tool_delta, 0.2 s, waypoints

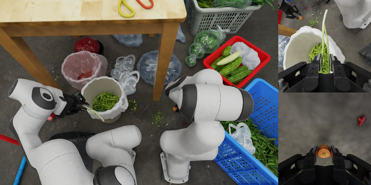R 258 1092 474, -19 98 0, -3 -1 -100, 28. L -283 804 357, 53 84 14, -56 47 -69, 19. Camera 1146, 0 88 48, 100 0 0

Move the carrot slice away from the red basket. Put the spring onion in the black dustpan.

R499513517499499492473 L518534496494491473499
